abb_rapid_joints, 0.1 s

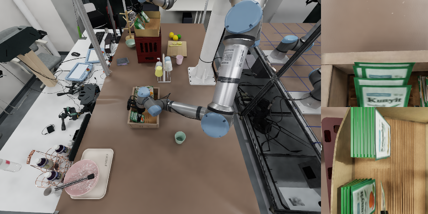R joints 78 -35 84 -154 136 87, 623 -414 418, -34 0 -94, -94 1 34, 1. L joints -57 -99 -86 -126 -116 -49, 582 545 62, 24 0 -97, 0 -100 0, 88. Camera 382 1113 1013, 2 -57 -82, -100 -3 -1
T_ROB_R: MoveAbsJ [77.7,-35.5,84.1,-154.5,135.9,87.3], vmax, fine, tool0;
T_ROB_R: g_MoveTo 1.0;
T_ROB_L: MoveAbsJ [-57.4,-99.1,-86.2,-125.6,-116.5,-49.4], vmax, fine, tool0;
T_ROB_L: g_MoveTo 88.2;

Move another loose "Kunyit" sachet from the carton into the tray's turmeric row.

T_ROB_R: MoveAbsJ [77.3,-36.1,84.1,-153.7,136.0,87.8], vmax, fine, tool0;
T_ROB_R: g_MoveTo 0.0;
T_ROB_L: MoveAbsJ [-57.0,-99.6,-85.1,-126.5,-116.2,-49.8], vmax, fine, tool0;
T_ROB_L: g_MoveTo 87.9;
